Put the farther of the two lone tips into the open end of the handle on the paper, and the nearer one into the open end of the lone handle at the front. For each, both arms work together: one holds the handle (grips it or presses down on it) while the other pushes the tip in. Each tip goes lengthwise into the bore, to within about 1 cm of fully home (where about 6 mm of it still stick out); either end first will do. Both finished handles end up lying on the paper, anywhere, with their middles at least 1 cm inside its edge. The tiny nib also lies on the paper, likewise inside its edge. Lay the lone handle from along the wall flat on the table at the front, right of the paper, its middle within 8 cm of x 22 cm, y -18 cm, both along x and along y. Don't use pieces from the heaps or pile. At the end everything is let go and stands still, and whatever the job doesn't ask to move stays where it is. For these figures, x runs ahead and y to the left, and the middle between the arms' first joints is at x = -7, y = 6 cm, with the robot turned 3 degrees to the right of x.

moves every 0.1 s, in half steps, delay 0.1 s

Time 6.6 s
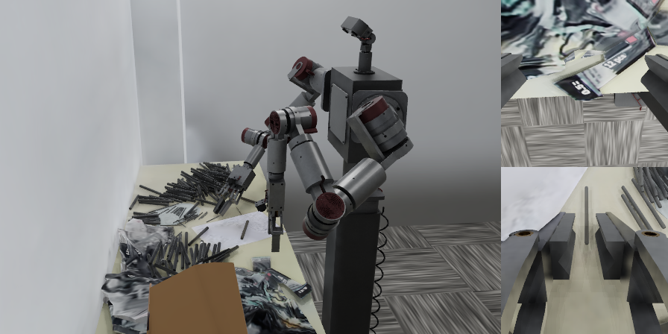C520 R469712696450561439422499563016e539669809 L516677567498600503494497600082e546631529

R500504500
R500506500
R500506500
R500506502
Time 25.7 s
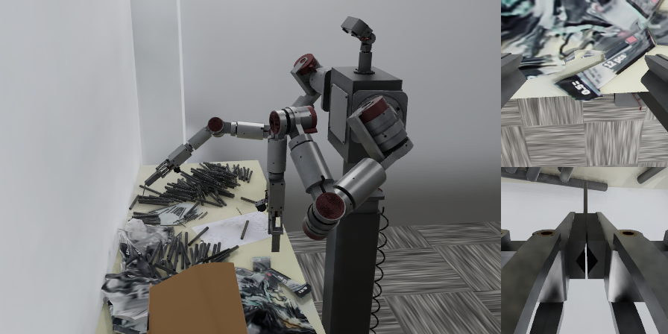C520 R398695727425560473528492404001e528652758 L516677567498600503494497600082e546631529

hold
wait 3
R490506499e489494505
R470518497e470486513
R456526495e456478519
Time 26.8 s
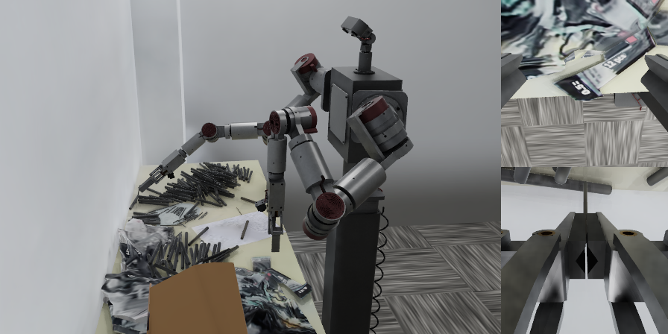C520 R391699724425560472528491405001e521649761 L516677567498600503494497600082e546631529

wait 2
R500502502
R498502502
R498502504
R498502504
R498502504
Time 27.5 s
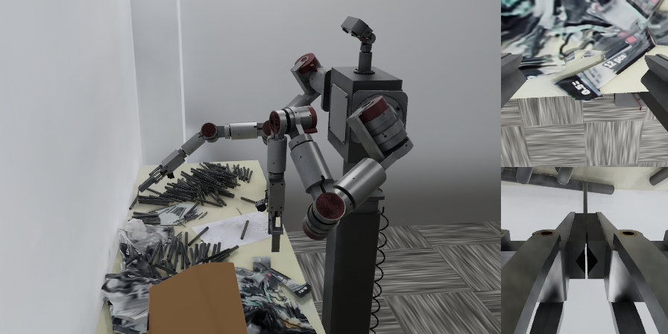C520 R391700725425560472528491404001e521648761 L516677567498600503494497600082e546631529

R498504502
R500504502
R500504502e499494492
R500504502e499492492
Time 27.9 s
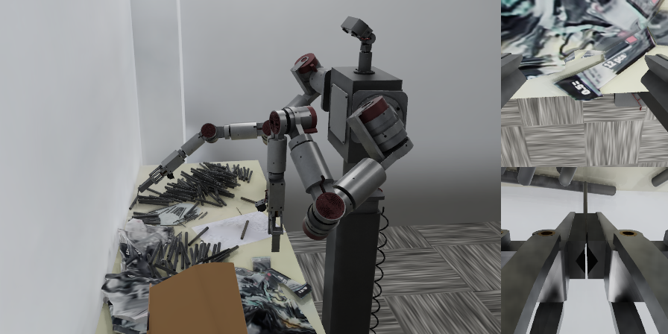C520 R390701727425560473528492404001e521648761 L516677567498600503494497600082e546631529

R498504502
R498504498
R500504502
R500504502
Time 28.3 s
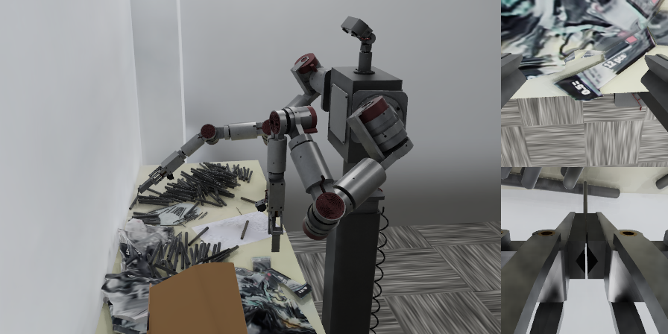C520 R390701726425560473528491404001e521648761 L516677567498600503494497600082e546631529

R500504500
R500504500
R500504500
R500504500
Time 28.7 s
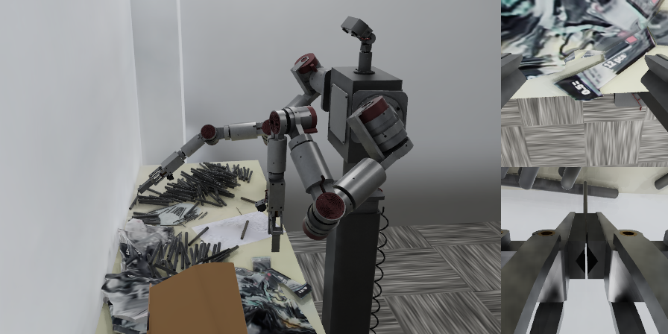C520 R390702726425560472528491404001e521648761 L516677567498600503494497600082e546631529

R500506500
R500504500
R500504500
R500500500
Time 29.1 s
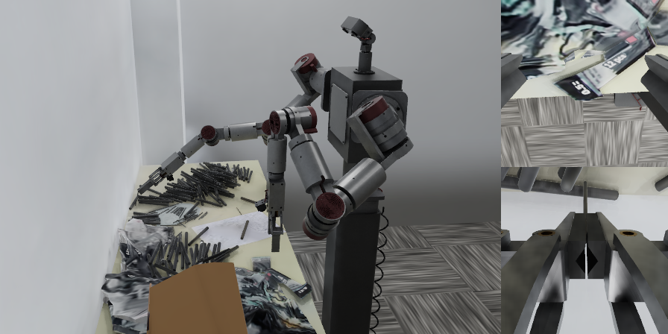C520 R390702726424559472528491404001e521648761 L516677567498600503494497600082e546631529

R500500500
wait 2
R500494496
R499488490
R492490495
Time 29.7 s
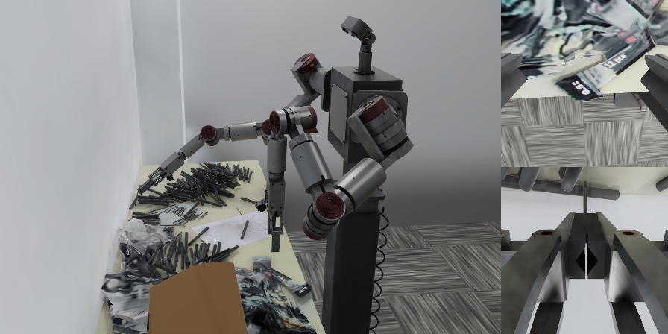C520 R390702726424560473528492404001e520647761 L516677567498600503494497600082e546631529

R487492505
R486498503
R484500498
R495500493
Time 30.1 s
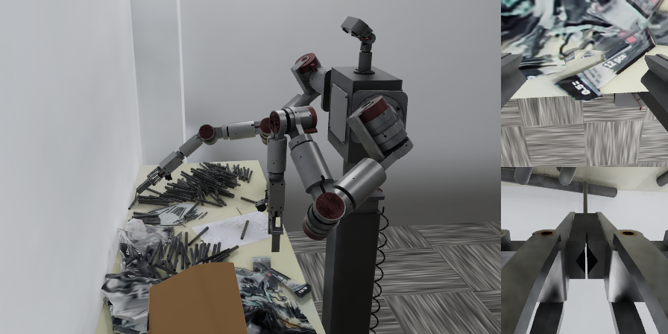C520 R388702724425560472529491405001e519646761 L516677567498600503494497600082e546631529

R507500493
R507500487
R502498482
R500496478
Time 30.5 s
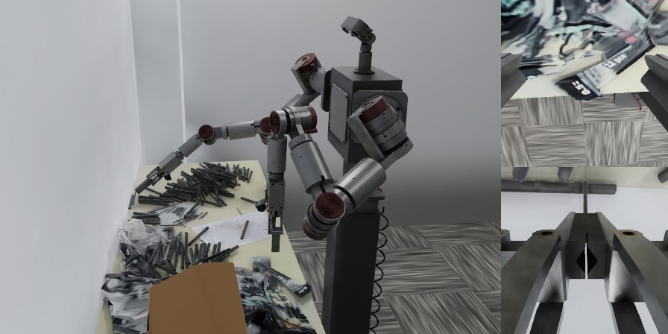C520 R388702724425560473528491404001e518645761 L516677567498600503494497600082e546631529

R502496478
R503498476
R502500478e500486482
R501498486e502488484
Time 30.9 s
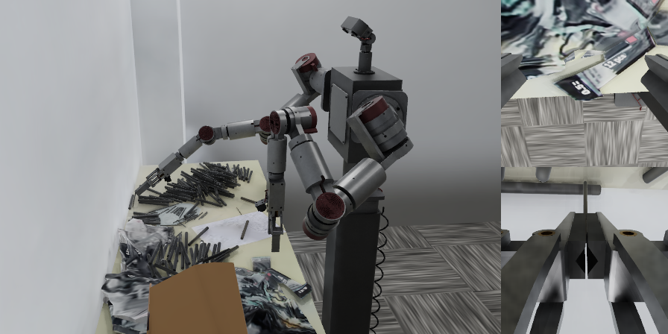C520 R388701720424560473528492404001e518644759 L516677567498600503494497600082e546631529

R504498482
R502498482
R502500484
R499500486
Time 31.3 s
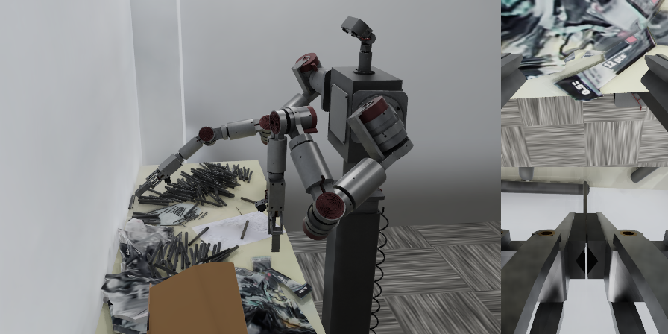C520 R389701716425560473528492404001e518642757 L516677567498600503494497600082e546631529

R499498488
R501498490
R501498490
R501500492e501490488
